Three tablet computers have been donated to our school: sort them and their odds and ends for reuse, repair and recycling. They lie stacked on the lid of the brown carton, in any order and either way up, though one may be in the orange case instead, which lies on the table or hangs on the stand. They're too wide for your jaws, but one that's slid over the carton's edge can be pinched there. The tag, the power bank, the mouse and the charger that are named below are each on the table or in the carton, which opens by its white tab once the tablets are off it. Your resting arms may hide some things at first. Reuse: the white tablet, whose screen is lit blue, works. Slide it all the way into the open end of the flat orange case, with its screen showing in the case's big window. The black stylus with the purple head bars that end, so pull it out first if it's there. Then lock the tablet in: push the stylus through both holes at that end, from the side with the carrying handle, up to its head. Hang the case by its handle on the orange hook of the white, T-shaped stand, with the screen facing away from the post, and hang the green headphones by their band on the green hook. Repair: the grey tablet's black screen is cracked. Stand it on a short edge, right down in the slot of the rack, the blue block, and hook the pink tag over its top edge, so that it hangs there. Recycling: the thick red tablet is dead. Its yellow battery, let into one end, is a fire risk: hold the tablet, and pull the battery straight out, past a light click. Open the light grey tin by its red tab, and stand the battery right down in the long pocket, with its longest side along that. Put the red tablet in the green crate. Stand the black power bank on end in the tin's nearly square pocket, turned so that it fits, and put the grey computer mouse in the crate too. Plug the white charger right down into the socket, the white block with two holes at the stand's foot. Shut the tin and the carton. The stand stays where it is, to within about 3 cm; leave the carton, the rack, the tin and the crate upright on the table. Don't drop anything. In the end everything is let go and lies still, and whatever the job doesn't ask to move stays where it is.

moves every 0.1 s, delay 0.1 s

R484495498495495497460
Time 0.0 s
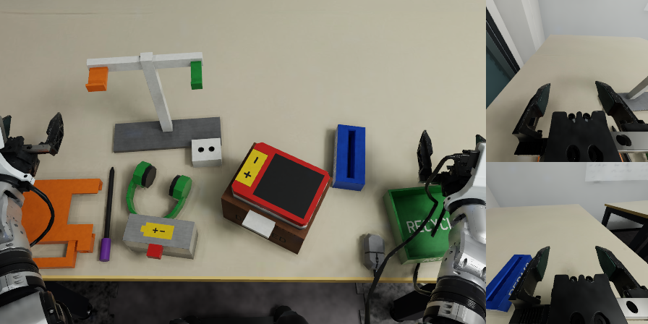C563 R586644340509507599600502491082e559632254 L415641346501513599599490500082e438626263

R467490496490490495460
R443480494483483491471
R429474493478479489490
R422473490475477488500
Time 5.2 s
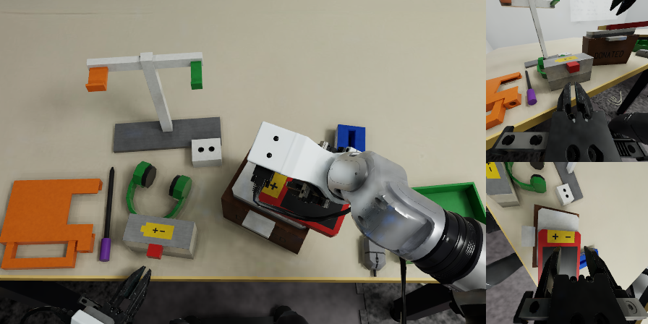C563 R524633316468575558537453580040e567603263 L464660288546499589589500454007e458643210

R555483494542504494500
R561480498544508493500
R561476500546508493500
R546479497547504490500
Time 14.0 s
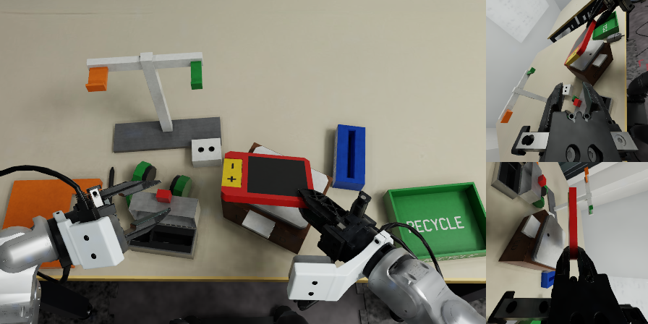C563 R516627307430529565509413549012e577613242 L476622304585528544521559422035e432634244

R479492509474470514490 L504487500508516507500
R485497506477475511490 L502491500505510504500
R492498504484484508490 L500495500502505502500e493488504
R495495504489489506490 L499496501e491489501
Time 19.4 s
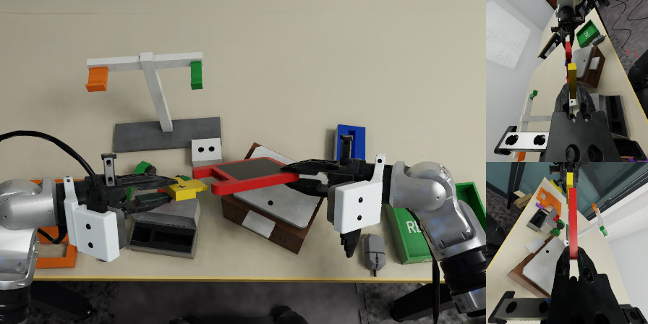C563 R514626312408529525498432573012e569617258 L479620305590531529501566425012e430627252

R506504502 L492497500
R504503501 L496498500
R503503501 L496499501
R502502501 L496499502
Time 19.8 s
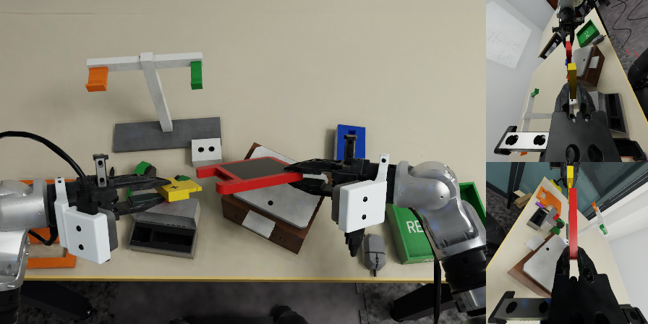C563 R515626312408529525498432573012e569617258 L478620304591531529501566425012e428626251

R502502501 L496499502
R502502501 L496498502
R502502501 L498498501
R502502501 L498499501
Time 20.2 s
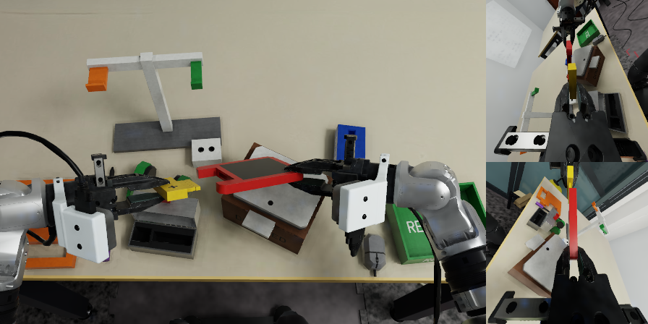C563 R515626312408530525498432574012e569617258 L478620304591531529502566425012e428625251

hold
hold
hold
hold
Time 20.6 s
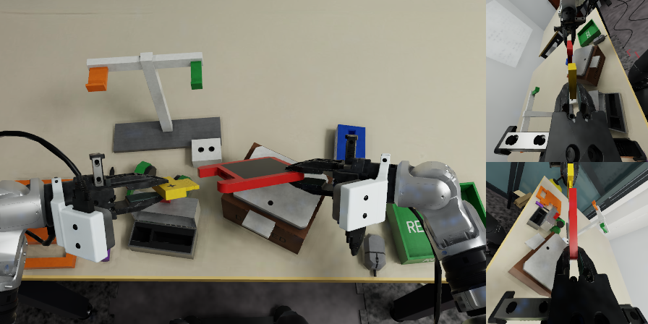C563 R515626312408530525498433574012e570618256 L477620305590530530503566425012e427624250

hold
R506499499497507507490 L508505488494500507490
R512498498495513514490 L516510476489500513490
R519493497494521524490 L527517459481501522490
R522487497495526531490 L533523450476501527490
R525485497494529534490 L524528458475498532490
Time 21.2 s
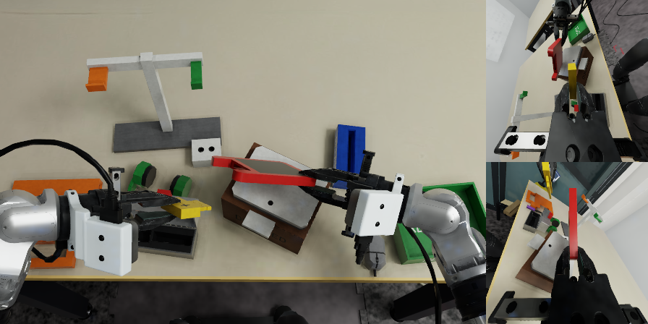C563 R522628311411513544530444577012e572621248 L484623294581553523490551415012e425618252

R526482498495529535490 L512533470476496534490
R526482498495529534490 L492536493478491536490
R527484497494529535490 L479538508480489538490
R527487495494529535490 L466537526483487540490
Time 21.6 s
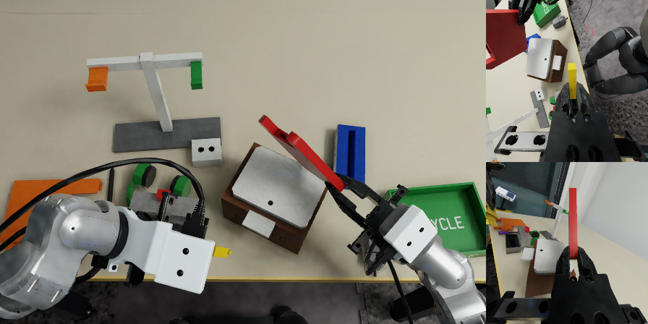C563 R532626311435487575575474561012e573625234 L486631288552585509479524405012e429606262

R528489495493529535490 L460536535486487541490
R528495494492528534490 L461532534489489536490
R528499493491527534490 L465527529492491531490e524479517
R529506492490526534490 L477524518496494519490e514487509
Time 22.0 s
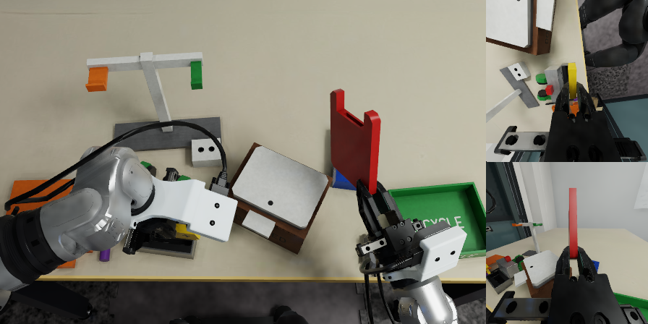C563 R544625310475478594594517528012e569629224 L474641298513599499485501401012e435598270

R529511492489525535490 L487524509498497509490
R529515492488524535490 L496526502
R529518491487524535490 L500523503
R529519491487524535490 L501514503
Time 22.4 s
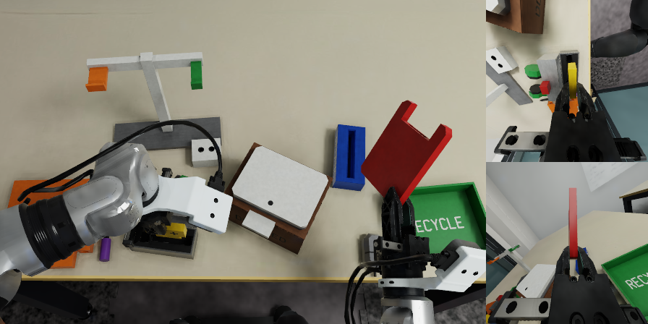C563 R558632307519495598578562487012e561635220 L471650299506600496488497401012e438598272

R529520490487524535490e481514499 L500505504
R528520491488524535490 L500499504e503492501
R528519491488524535490 L500499504e503491501
R524516492490520530490 L500499502
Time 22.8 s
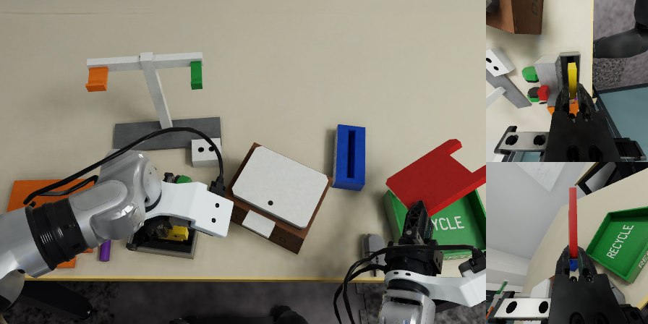C563 R567639305542522588542581460012e557638221 L471651300506600497487498401012e438599272

R520514492491517525490 L499500503
R513509493494512516490 L500499503
R508505495496508510490 L500499503
R504502496498503504490 L500499503
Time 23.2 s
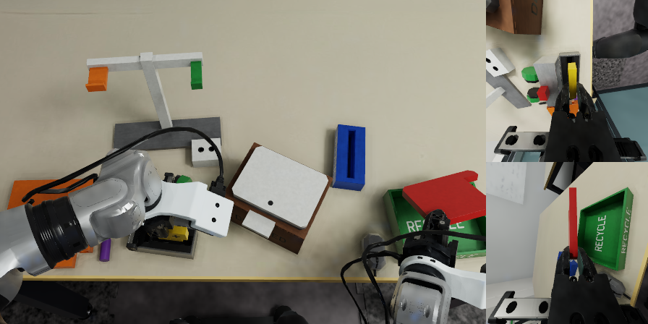C563 R573644303549542576512583446012e555640225 L471651300505600497488498401012e438597272

R501500498 L500499502
hold
R498498499
R498498499
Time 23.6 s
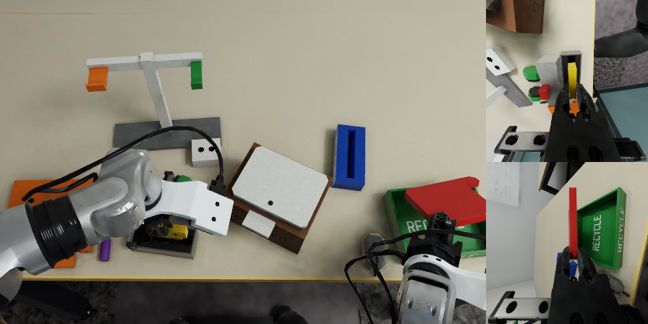C563 R574644303548544576510583446012e555640226 L471651301505600498488498401012e438597272

R498498499
R498498500
R498497500
R499498500
hold
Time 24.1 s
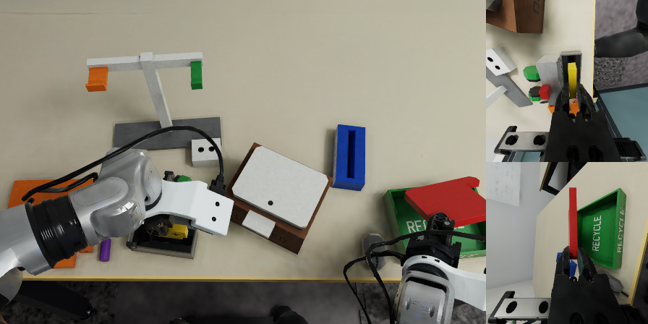C563 R574644303549542576512583446012e555640225 L471651301505600498487498401012e438597272

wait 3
L500502500
L500504500500500501490
L500506499
L500508499500500502490
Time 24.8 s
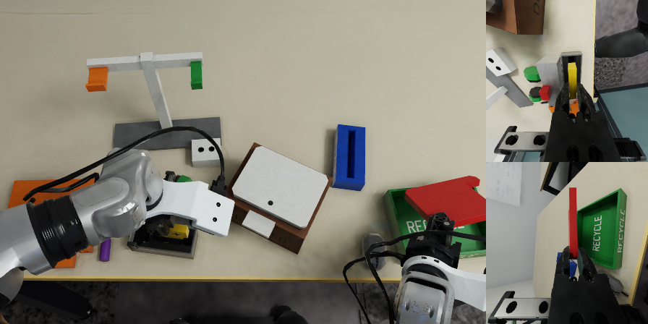C563 R573643303549542576512583446012e555640225 L472651301505600498486499401012e439598273

L499509499
L499510500
L498510500
L498510500
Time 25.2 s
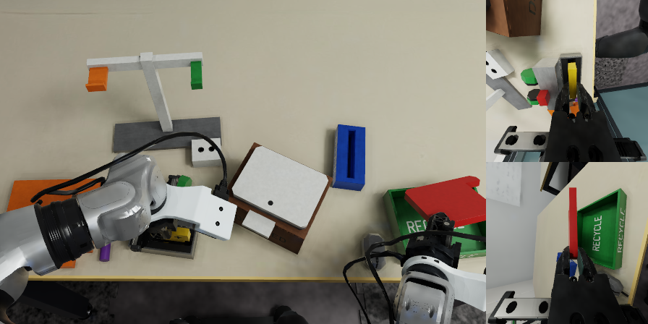C563 R573643303549542576512583446012e555640225 L472655300504600498487498401012e439599273

L498508501
L498508501
L498509501
L498508500
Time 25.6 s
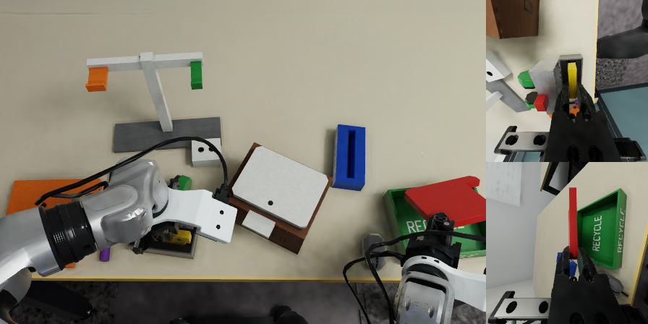C563 R573643303549542576512583446012e555640225 L472657300503600498487498401012e439600273

L498505501
L498502501
L498502500
L498502500
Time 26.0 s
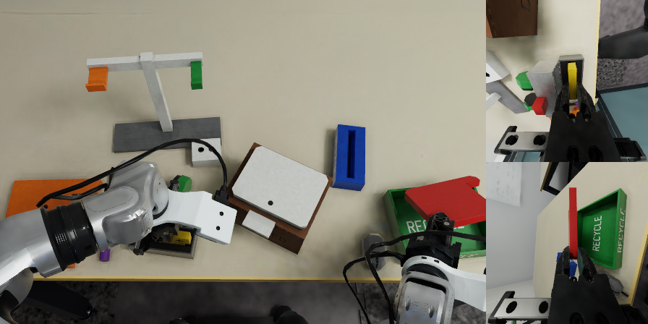C563 R573643303549542576512583446012e555640225 L472658300503600498487499401012e439601273

L499501500
hold
hold
L499502500
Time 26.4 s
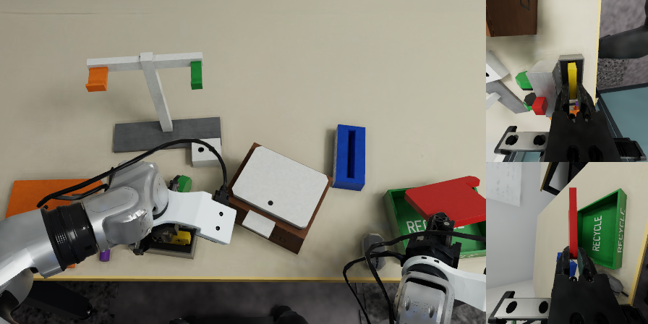C563 R573643303549542576512583446012e555640225 L471658300503600498487499401012e439601273

L499504500
L500505500
L500505501
L500506500
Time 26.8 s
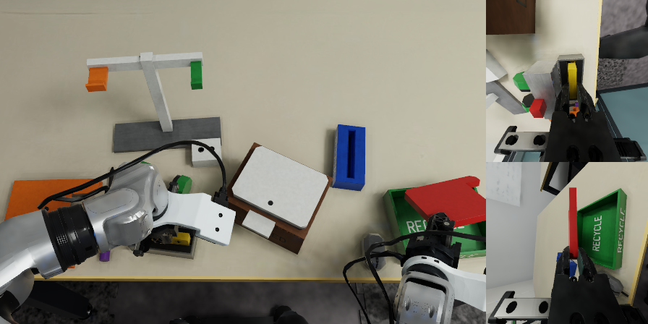C563 R573643303549542576512583446012e555640225 L471659300503600498487499401012e439602273

L500507500
L500500500
hold
L500500499
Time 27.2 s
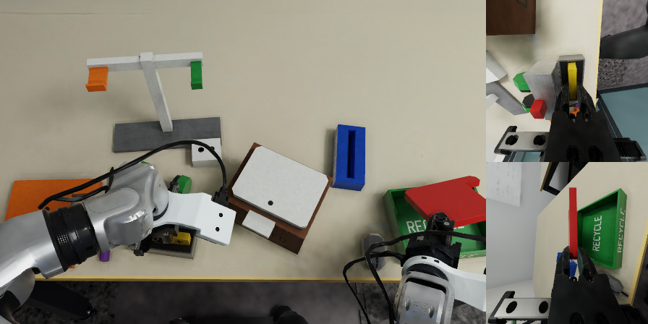C563 R573643303549542576512583446012e555641225 L471659300503600498487499401012e439602273

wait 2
R499510500502501500490 L500499501500500500514
R498520501503501500490 L500499502500500500512
R499525500 L500499502500500500510
R500521501 L501498504
R500517501 L501489504
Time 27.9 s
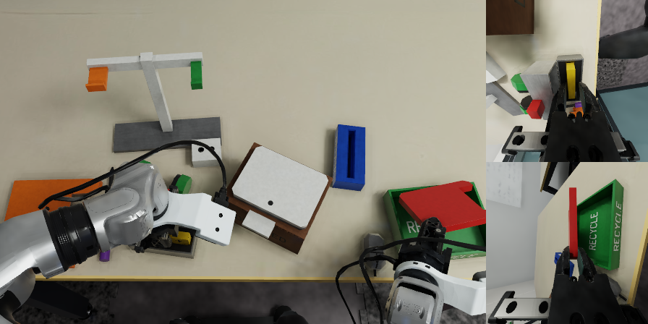C563 R573650303549540577511585449012e552642223 L471659300503600497487497401022e439601273

R500515501 L501482503
R500514500 L501479503
R500510500 L501486500
R499508500 L502488500
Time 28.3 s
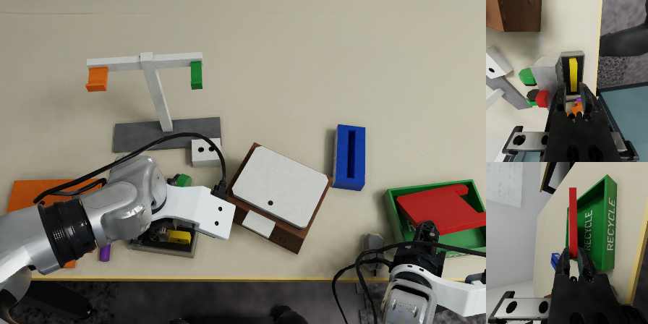C563 R573654303550540577512585449012e551642223 L471654302502600499487499401023e439599273

R499506500 L502488499
R499507500 L501487500
R500506500 L501488500
R500506500 L502488500
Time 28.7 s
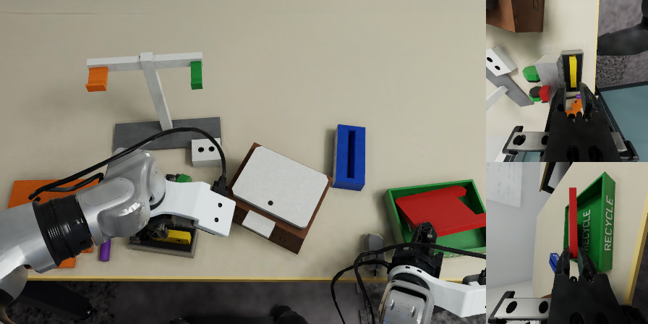C563 R573655303550540577512585449012e550642223 L471651302502600499487499401023e439597273

R499506500 L502488500
R499506499 L501489500e501487499
R499505499 L501492500e501489499
R499504500 L501497498
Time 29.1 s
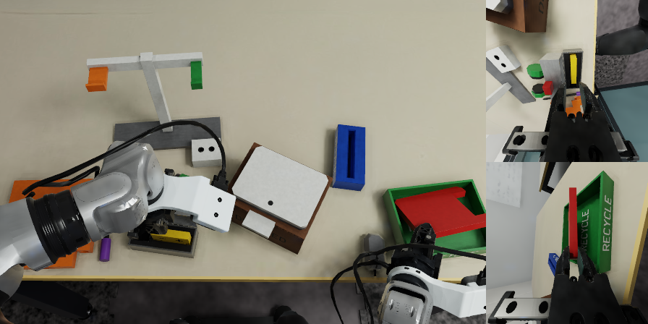C563 R573656303550539577512585449012e550642223 L471647302502600500486500401023e439595273

R498503500 L500501498
R498503500
R499502500
hold
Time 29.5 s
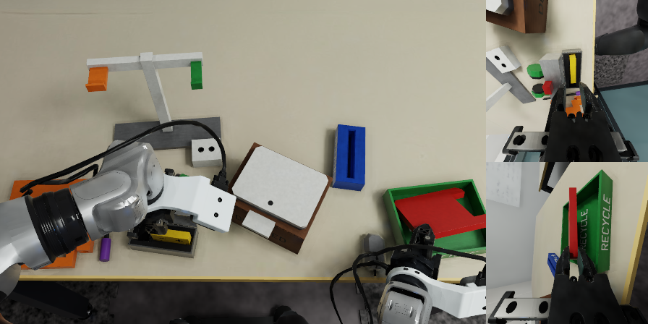C563 R573657303550540577512585449012e550642222 L471648301503600499487499401023e440593273

hold
hold
hold
R500501500500500500514
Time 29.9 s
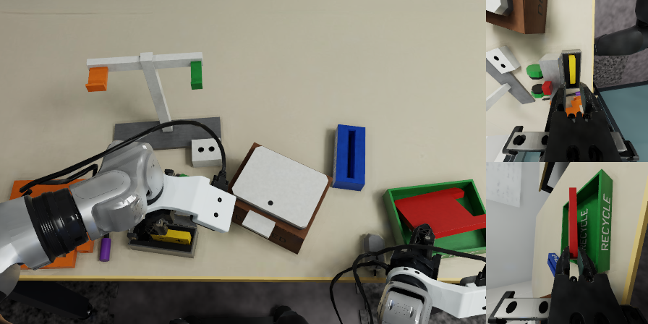C563 R573657303550540577512585449012e550642222 L471648301503600498487499401023e440593273

R500501500500500500510
R500501500500500500507
hold
hold
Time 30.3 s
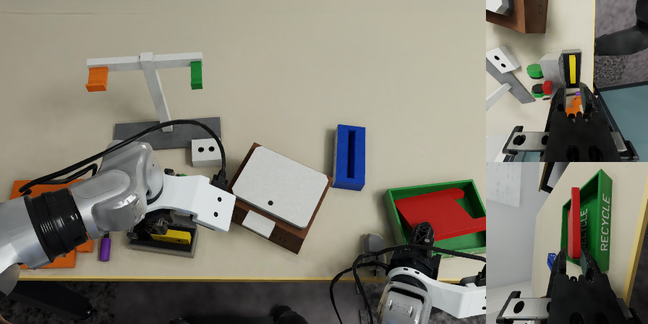C563 R573657303550540577512585449021e550642222 L471648301503600498487499401023e440593273

hold
R496497495
R493495491
R491492488
R492489488
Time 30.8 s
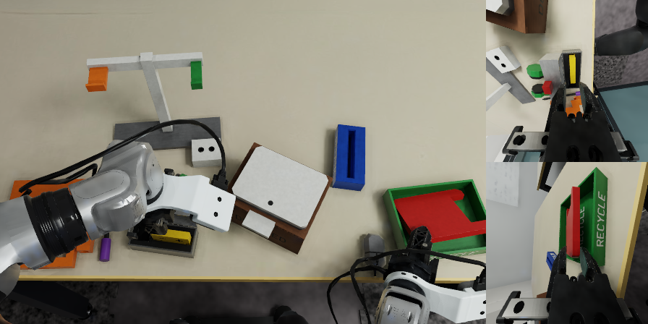C563 R571657300549541577511585448021e549642220 L471648301503600498487499401023e440593273

R492484488
R492479489
R492476489
R493477488
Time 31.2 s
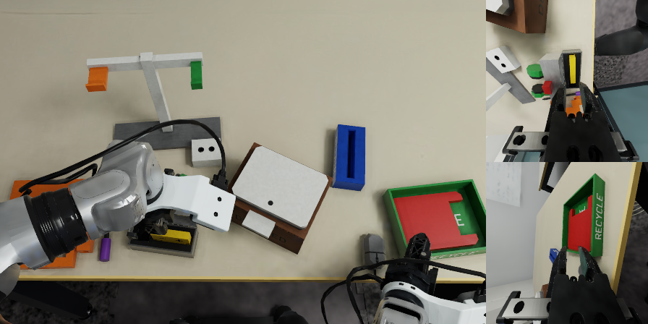C563 R568652296549540577511585449021e549641216 L471648301503600498487499401023e440593273

R492477492498494492536
R492476496497487485536
R488477498494479476524
R485478498492474471506
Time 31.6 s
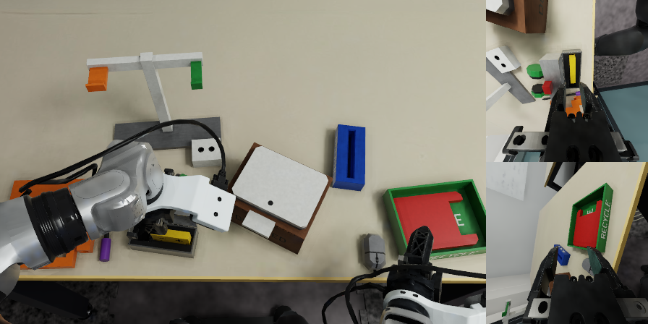C563 R566644294544536582530580448056e554637213 L471648301503600498487499401023e440593273

R481489498491472467500
R479499498490473465500
R479511498489474465500
R479517498488473465500
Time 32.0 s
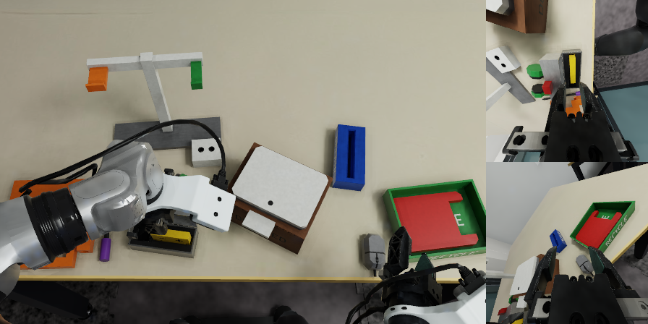C563 R559643294528532591573554459056e563628210 L471648301503600498487499401023e440593273

R485531496485473466500
R490541494482473467500
R496544494482477473500
R499542494483481478500
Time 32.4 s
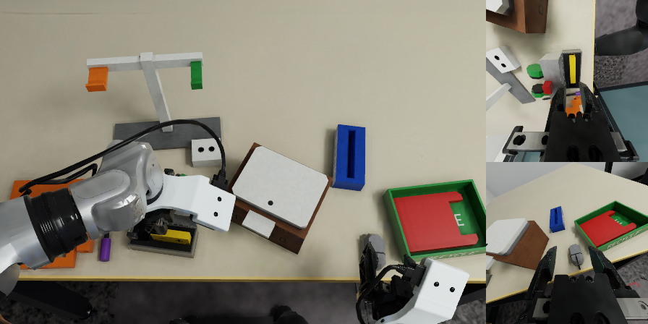C563 R553656292509543590598513484056e569623212 L471648301503600498487499401023e440593273

R502530496488488485500
R503521496492492489500
R504511497496496494500
R504505499498499496500
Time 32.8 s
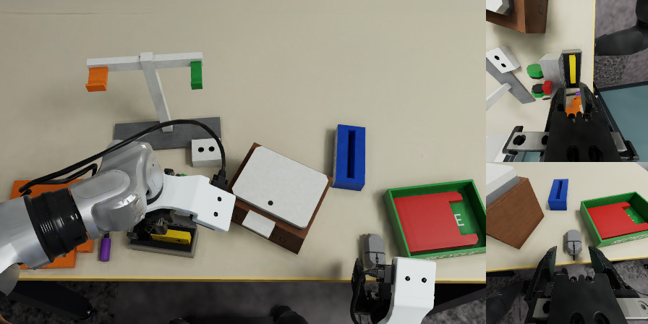C563 R553662291505550587600502493056e571621214 L471648301503600498487499401023e440593273

R504501500
R504500500
R504499500
R504499501
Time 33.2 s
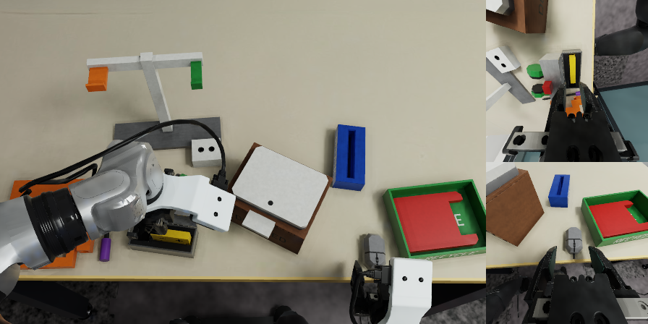C563 R553663291505550586600501494056e571621215 L471648301503600498487499401023e440593273

R503499501
R503499501
R502499501
hold
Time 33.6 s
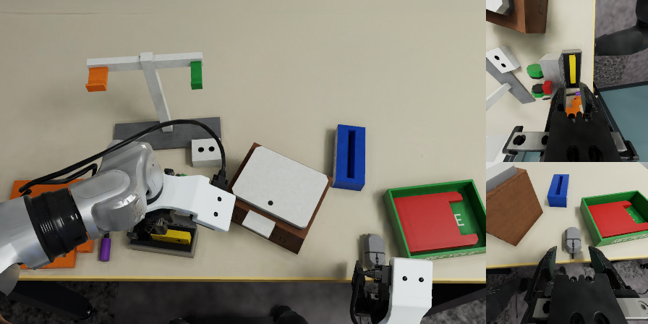C563 R554663291506550586600500493056e571622215 L471648301503600498487499401023e440593273

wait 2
R501502504
R501505509501500500500
R501508511
R499510509
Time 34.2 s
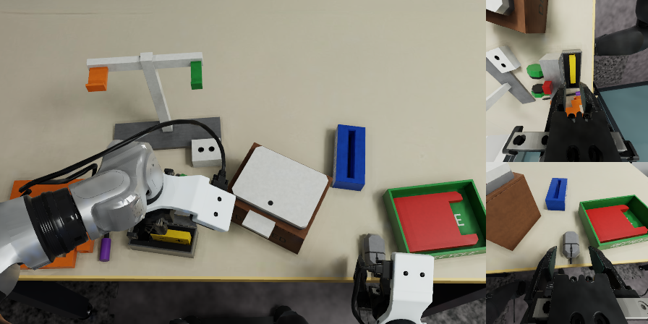C563 R555663294507548587600499492056e571623217 L471648301503600498487499401023e440593273

R499509507
R498507504
R499507503
R498506504
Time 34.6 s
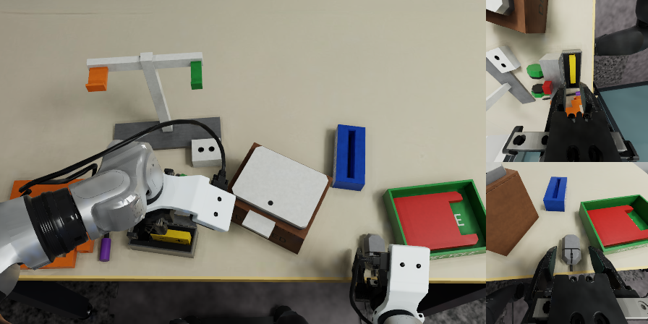C563 R555665297507549587600499492056e571625219 L471648301503600498487499401023e440593273

R498506506
R498506506
R498506504
R498504501
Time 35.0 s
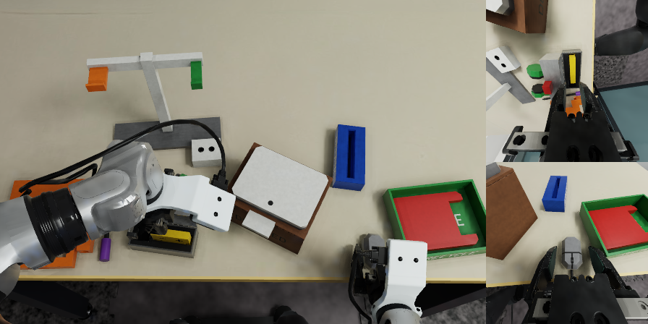C563 R555666299507549587600499492056e570626220 L471648301503600498487499401023e440593273

R498503499
R498501499500500501460
R498501499500500500460
R498501499500500500460
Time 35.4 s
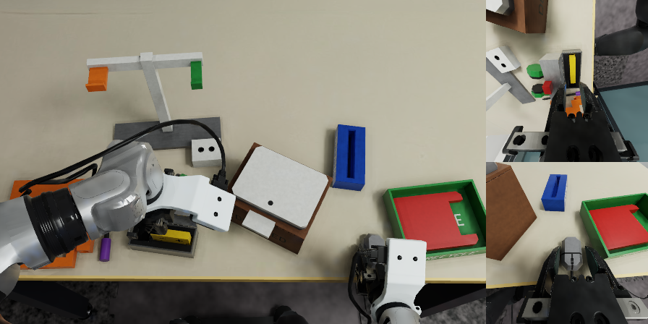C563 R555667299507549587600499492034e570627221 L471648301503600498487499401023e440593273

R498501500500500501467
R498501500499500501467
R498501500499500501467
hold
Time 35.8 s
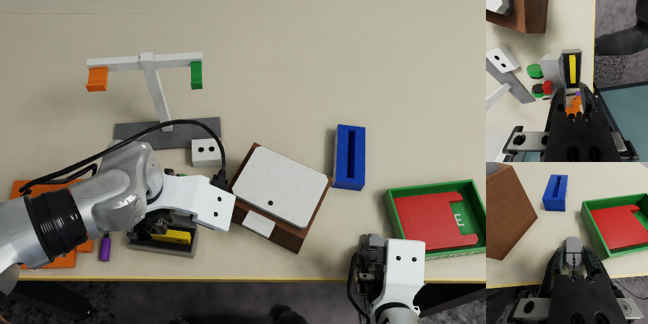C563 R555667299507549587600499493034e570627221 L471648301503600498487499401023e440593273

hold
hold
hold
R500488499 L487496494498497496511
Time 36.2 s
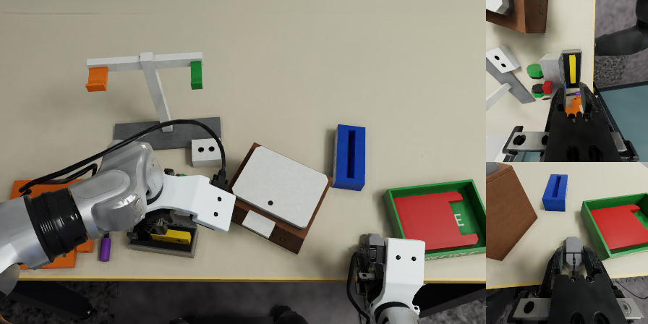C563 R555667299507549587600499492034e570626221 L471648301503600498487499401023e437593271

R500476499 L474493489496494491511
R501464500 L455498484496493489506
R501458503503501500490 L448505482497495490500
R517469509502497500490 L442513485499497495500
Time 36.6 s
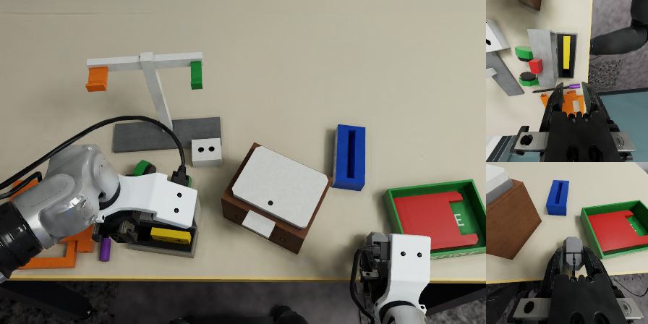C563 R554658298506551586600499493034e574621221 L455647297512599497499497400033e429593263

R532478516502494500490 L443517489501499498500
R557483526502491500490 L439521492502500500500
R571480533503490500490 L435523492502499502500
R571480532503491500490 L443520493
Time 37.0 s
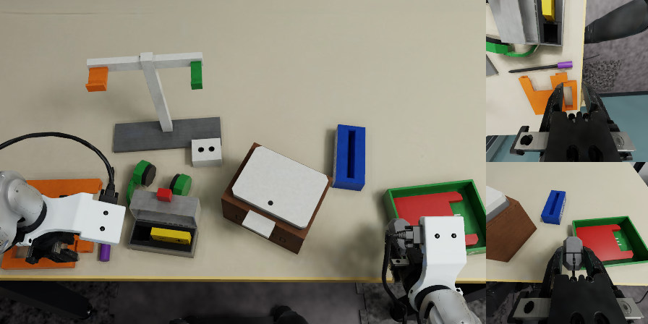C563 R568654304495553585600499506034e577614224 L434653293514599498501498400033e422595252

R562480527503493500490 L452516494501499502500
R540494515502497500490 L466511495
R523509505 L476508495
R510517500 L487505496
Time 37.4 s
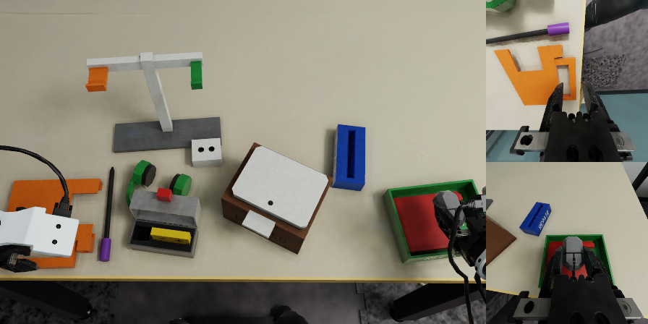C563 R581653311488552585599503513034e579612230 L422657292513599500502500400033e421596249

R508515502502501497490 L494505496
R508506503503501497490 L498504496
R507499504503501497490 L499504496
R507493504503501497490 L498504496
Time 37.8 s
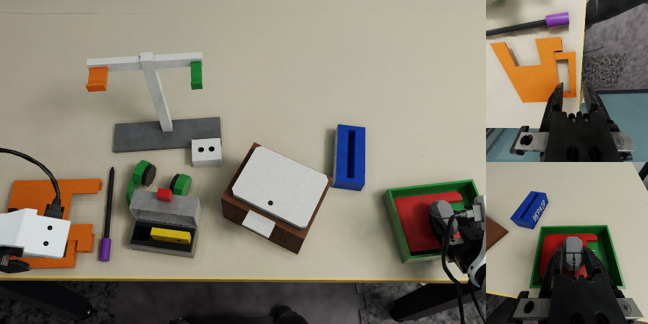C563 R581658310488552585599502513034e578615231 L420657292513599501502500400033e421596249

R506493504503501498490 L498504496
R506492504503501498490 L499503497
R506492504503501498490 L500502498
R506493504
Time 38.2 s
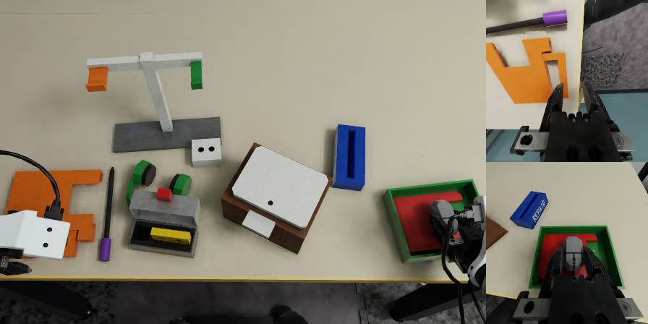C563 R582658310489552585599501513034e578615231 L420658291513599499502499400033e421597249

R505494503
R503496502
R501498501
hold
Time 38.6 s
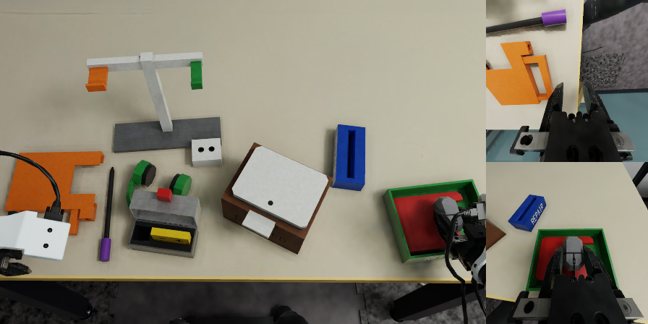C563 R583657311490550586599500512034e578615231 L420658291513599499502499400033e421597249

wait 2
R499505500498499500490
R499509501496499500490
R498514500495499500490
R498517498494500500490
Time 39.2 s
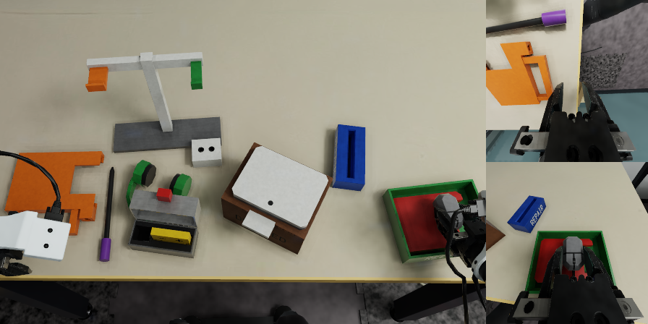C563 R583657312490551585599499513034e577616232 L420658291513599499502499400033e421597249

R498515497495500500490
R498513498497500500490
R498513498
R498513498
